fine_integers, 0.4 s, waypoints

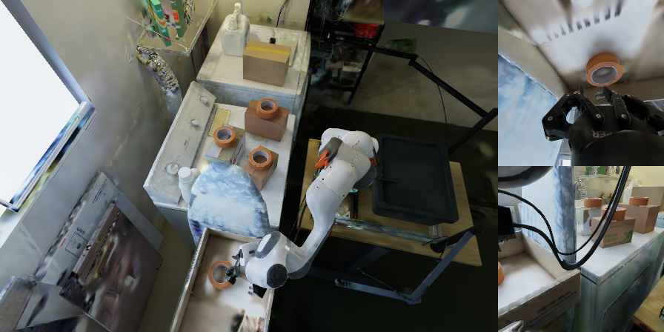R 409 635 124, 52 -15 -84, 29 96 1, 52. Camera 277 834 1257, 13 -50 -85, -97 -24 -1
40872,63473,12380,3854,25490,-950,5198

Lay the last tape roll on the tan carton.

42340,62824,5389,3886,25666,-1027,5222
